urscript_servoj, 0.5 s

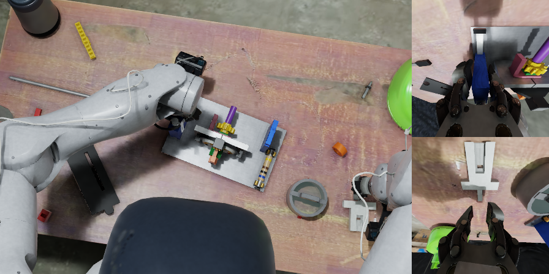R joints 25 -75 -105 -99 -111 10 -2, 303 -388 54, 0 0 -100, -8 100 0, 30. L joints 24 -73 -5 -70 13 38 -67, 420 79 75, 0 -1 -100, -23 -97 1, 29. Camera 181 -15 1303, 15 2 -99, 15 -99 0
servoj([0.4297, -1.3039, -1.8376, -1.7198, -1.9412, 0.1758, -0.0325]) # right
rq_move(192) # right
servoj([0.4121, -1.2693, -0.0883, -1.2167, 0.2200, 0.6643, -1.1781]) # left
rq_move(193) # left

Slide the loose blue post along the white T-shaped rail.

rq_move(195) # right
servoj([0.4066, -1.2917, -0.0920, -1.1702, 0.2207, 0.6405, -1.1762]) # left
rq_move(255) # left
